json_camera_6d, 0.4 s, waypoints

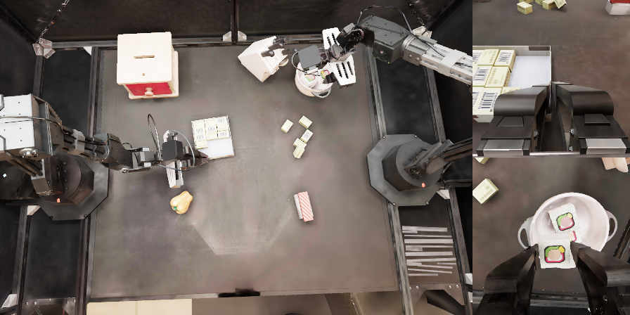R 240 -230 891, -16 19 97, -27 -95 15, 35. L -90 2 911, 89 -4 44, 15 96 -22, 1. Camera 917, 0 -22 -98
{"right": {"position": [0.240, -0.230, 0.891], "rotation": [-0.950, 0.233, -0.207, -0.266, -0.953, 0.147], "gripper": 0.035}, "left": {"position": [-0.090, 0.002, 0.911], "rotation": [0.420, -0.268, -0.867, 0.151, 0.963, -0.224], "gripper": 0.001}}

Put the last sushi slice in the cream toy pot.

{"right": {"position": [0.249, -0.253, 0.896], "rotation": [-0.900, 0.356, -0.253, -0.394, -0.911, 0.121], "gripper": 0.024}, "left": {"position": [-0.090, 0.002, 0.911], "rotation": [0.420, -0.267, -0.867, 0.150, 0.963, -0.224], "gripper": 0.000}}
